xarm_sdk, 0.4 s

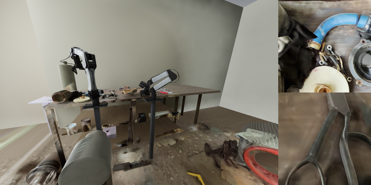R 160 -246 386, 67 -2 -74, -4 -100 0, 81. L 279 483 679, 49 1 -87, 0 -100 -1, 98. Camera -824 115 676, 93 -28 -23, -28 -96 0
right.set_servo_cartesian([160.0, -245.5, 385.5, -179.8, -42.1, -2.2])
right.set_gripper_position(701)
left.set_servo_cartesian([279.1, 482.7, 679.4, -179.4, -29.6, -0.2])
left.set_gripper_position(850)

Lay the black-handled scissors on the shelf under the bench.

right.set_servo_cartesian([158.5, -246.2, 382.6, -180.1, -41.7, -2.1])
right.set_gripper_position(344)
left.set_servo_cartesian([279.2, 482.7, 679.5, -179.4, -29.6, -0.2])
